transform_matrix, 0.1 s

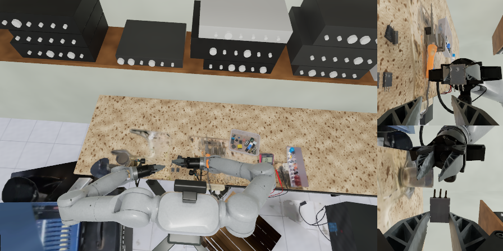R 303 99 130, 0 100 0, 2 0 100, 18. L 265 156 116, 33 -91 -24, 0 -26 97, 28. Camera -89 15 1324, 48 1 -88, 6 -100 2
right matrix: -1.000 0.017 0.000 0.303 0.000 -0.003 1.000 0.099 0.017 1.000 0.003 0.130; gripper: 0.018
left matrix: 0.944 0.001 0.331 0.265 0.320 -0.258 -0.912 0.156 0.084 0.966 -0.244 0.116; gripper: 0.028

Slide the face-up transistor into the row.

right matrix: -1.000 0.019 -0.001 0.303 -0.002 -0.005 1.000 0.100 0.019 1.000 0.005 0.129; gripper: 0.014
left matrix: 0.940 -0.003 0.340 0.270 0.332 -0.208 -0.920 0.153 0.073 0.978 -0.195 0.119
